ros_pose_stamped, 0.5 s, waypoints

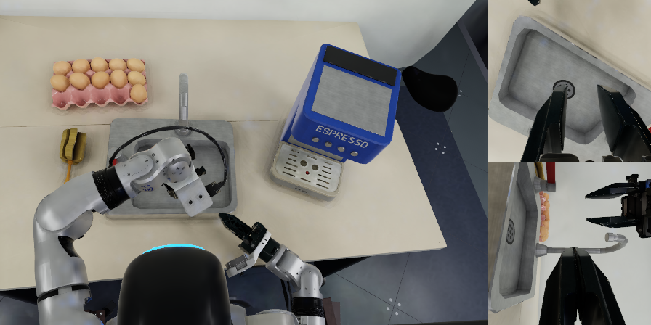R 239 -91 114, 61 79 6, -9 0 100, 0. L 284 -8 152, -3 -14 -99, -48 87 -11, 27. Camera 5 -4 858, 43 -17 -89, -7 -99 15
right_pose: {position: {x: 0.2391, y: -0.0911, z: 0.1140}, orientation: {x: 0.200, y: 0.657, z: 0.679, w: 0.258}}
right_gripper: {position: 0.0000}
left_pose: {position: {x: 0.2839, y: -0.0081, z: 0.1516}, orientation: {x: 0.247, y: -0.966, z: 0.065, w: 0.033}}
left_gripper: {position: 0.0269}

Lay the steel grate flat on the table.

right_pose: {position: {x: 0.2363, y: -0.0514, z: 0.1068}, orientation: {x: 0.154, y: 0.675, z: 0.697, w: 0.188}}
left_pose: {position: {x: 0.2969, y: -0.0201, z: 0.1519}, orientation: {x: 0.187, y: -0.982, z: -0.005, w: 0.006}}
left_gripper: {position: 0.0257}
